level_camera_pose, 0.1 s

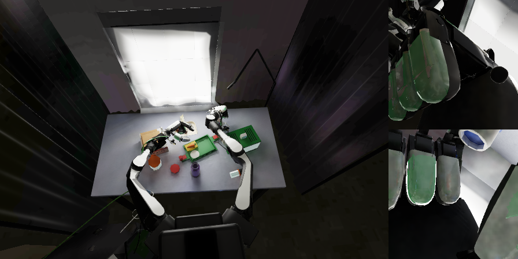R 146 1213 780, -32 94 14, -39 0 -92, 52, tips 47 110 71, 48 33 75, 23 73 8, 36 71 -7, 49 71 -22. L -53 1137 638, 92 -21 -33, 33 -1 94, 52, tips 26 -112 78, 26 -33 81, 18 -73 13, 35 -70 1, 50 -70 -13. Camera 1280, -2 86 51, 100 2 0
R537803445468594514461500408052t500500500i500500500m500500500r500500500l500500500 L487784410592479467533499594052t500500500i500500500m500500500r500500500l500500500

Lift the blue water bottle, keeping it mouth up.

R536804445467593514462500408015t500497500i500503499 L487784410592479467534499594058
